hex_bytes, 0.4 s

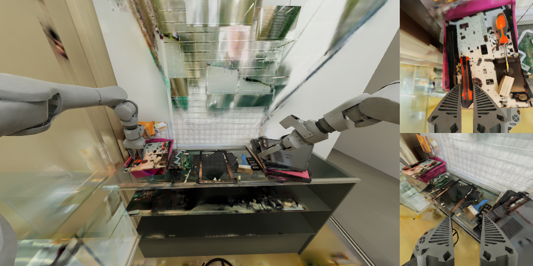R 346 341 501, -39 77 51, 79 0 61, 90. L -391 431 573, -18 97 19, 98 17 6, 33. Base. Camera 572, -1 41 91, 100 2 0

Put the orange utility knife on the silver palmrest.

80C7F37FF80B7FC8035EB7CB7F189280F7F07FBFFF800800800
